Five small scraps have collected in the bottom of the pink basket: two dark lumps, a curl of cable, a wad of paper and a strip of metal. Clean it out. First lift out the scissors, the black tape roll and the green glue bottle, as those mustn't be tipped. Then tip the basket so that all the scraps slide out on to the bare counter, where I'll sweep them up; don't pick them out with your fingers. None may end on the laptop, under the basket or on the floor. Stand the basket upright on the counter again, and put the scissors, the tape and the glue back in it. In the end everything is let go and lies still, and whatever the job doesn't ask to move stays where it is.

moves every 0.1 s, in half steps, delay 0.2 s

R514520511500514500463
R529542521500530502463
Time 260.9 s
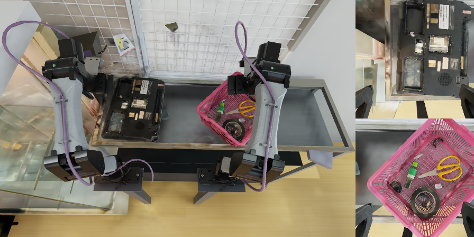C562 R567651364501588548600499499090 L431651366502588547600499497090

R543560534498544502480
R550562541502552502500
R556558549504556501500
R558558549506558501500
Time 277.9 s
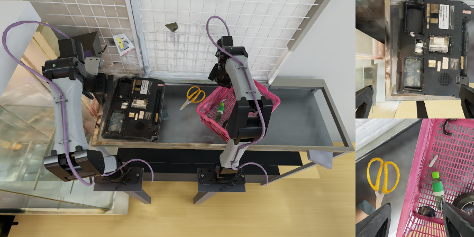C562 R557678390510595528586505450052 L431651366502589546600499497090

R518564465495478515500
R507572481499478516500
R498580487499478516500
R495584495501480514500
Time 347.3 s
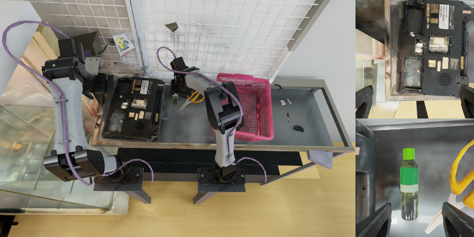C562 R507710401489592536599513499051 L431651366502589546600499497090

R485538518508504499500
R485534516508504499500
R487530514506504499500
R490530510504504499500
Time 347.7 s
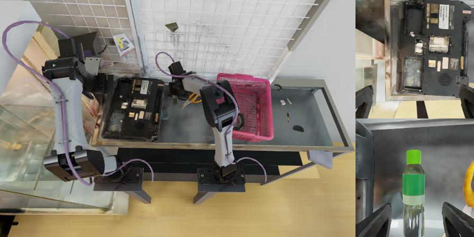C562 R505715403488592538599514499051 L431651366502589546600499497090

R492528509505504497500
R493526507505504497500
R493526505505504497500
R493526505
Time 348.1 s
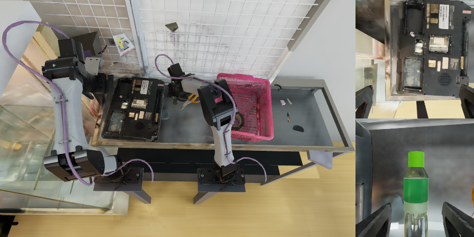C562 R504719403487591539599514499051 L431651366502589546600499497090

R495524505
R495524505
R495518505
R497516506
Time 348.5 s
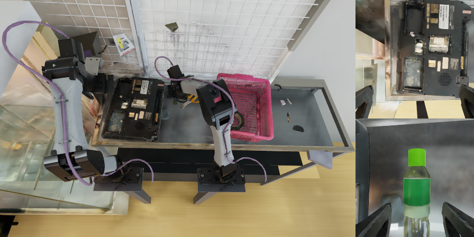C562 R504721403487591540599514499051 L431651366502589546600499497090

R497512504
R497512504
R498514502
R498512502
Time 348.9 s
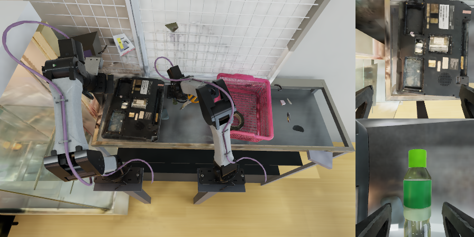C562 R503721404487591540599514499051 L431651366502589546600499497090

R498512502
R500508502
hold
hold
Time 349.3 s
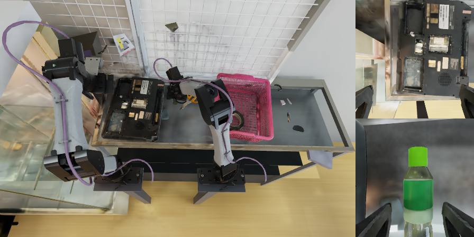C562 R503723404489591541599513498051 L431651366502589546600499497090

hold
hold
hold
R500500500500500500460
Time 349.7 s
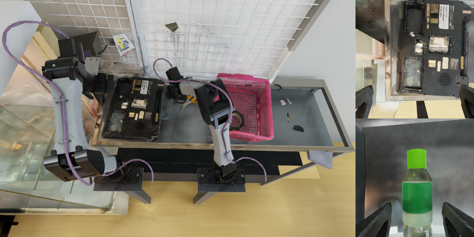C562 R503723404489590541599513497051 L431651366502589546600499497090

R500500500500500500460
R500500500500500500466
R500498500500498500474
R500498500500500500474
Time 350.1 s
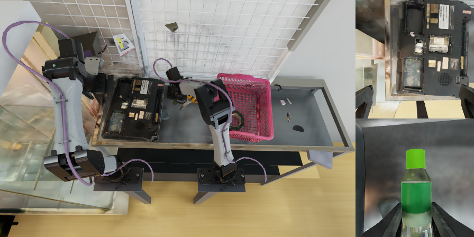C562 R503723404490590541599513497027 L431651366502589546600499497090

R500500500498500500474
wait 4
R504472499
R511446498
R529410499
R542376501
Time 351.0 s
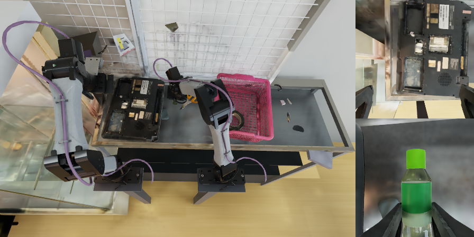C562 R504722403491592539599511497027 L431651366502589546600499497090

R564352503509500506490
R582344504511500506490
R596362497509498504490
R601382491506496501490
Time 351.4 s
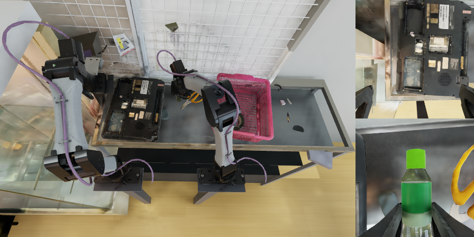C562 R512708404491591539599512495027 L431651366502589546600499497090

R594406486504494501490
R586420487504492503490
R575428487506490503490
R573434489506490503490
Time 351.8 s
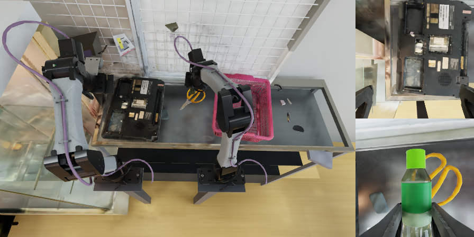C562 R529696403493592539599511492027 L431651366502589546600499497090

R575438491508490503490
R576442493510492502490
R578448494512492502490
R578452494512492502490
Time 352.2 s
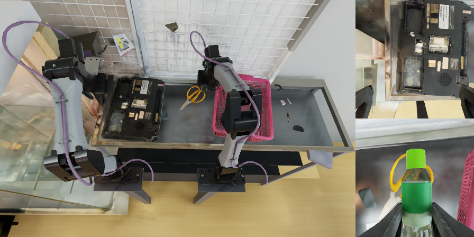C562 R543692402493593537599511491027 L431651366502589546600499497090

R576458493512490502490
R577466491510490502490
R577472491510490502490
R574474493510490502490
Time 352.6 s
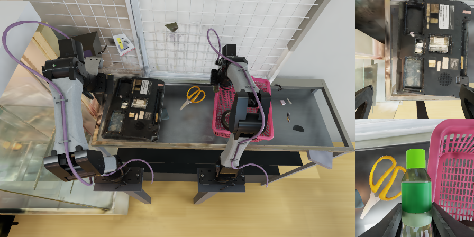C562 R557691401493592538599511491027 L431651366502589546600499497090

R568494494510490502490
R560514496510490502490
R551530499510490502490
R534556502508490503490
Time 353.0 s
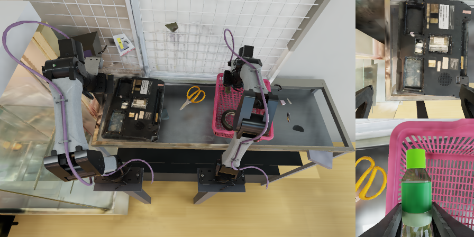C562 R571691399493592539599512490027 L431651366502589546600499497090

R523570508508490503490
R512574512510492502490
R509570516512492502490
R509556520514494500490
